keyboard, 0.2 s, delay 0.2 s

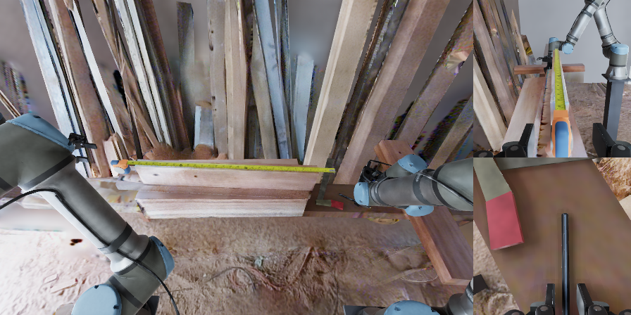R 531 931 551, -20 97 14, 53 -1 85, 24. L -512 643 573, 99 15 -6, -6 0 -100, 58. Camera 994, 0 76 65, 100 0 0

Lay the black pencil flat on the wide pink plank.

R> f1 x24 L> x1
